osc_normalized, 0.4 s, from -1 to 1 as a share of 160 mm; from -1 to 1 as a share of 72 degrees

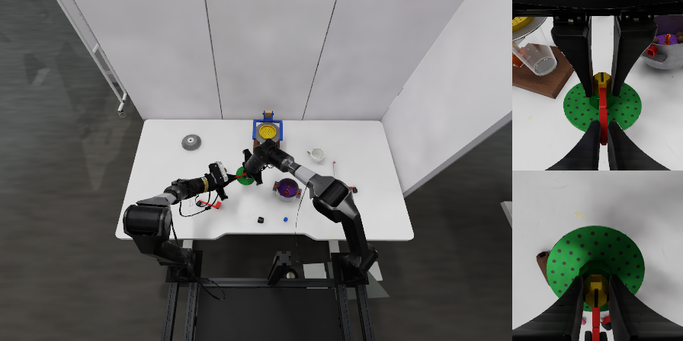R 332 83 120, 11 31 -94, -89 -39 -24, 18. L 303 141 130, 47 -71 -53, -88 -40 -25, 6. Camera -151 46 1043, 47 0 -88, 2 -100 1

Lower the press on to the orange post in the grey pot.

[0.002, -0.001, 0.000, 0.000, 0.000, 0.000, 1.00, 0.021, -0.049, -0.012, 0.000, 0.000, 0.000, 0.95]
